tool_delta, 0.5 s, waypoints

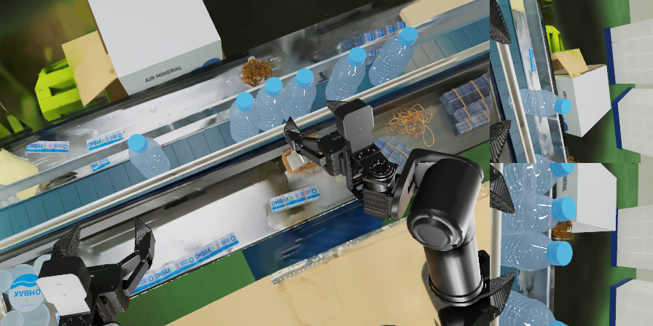R 123 774 325, -34 55 76, 91 -1 42, 76. L -227 705 103, -12 54 83, 99 0 15, 90. Camera 989, 0 96 27, 100 0 0

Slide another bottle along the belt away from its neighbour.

R504430499491501507501 L500500500500500500499
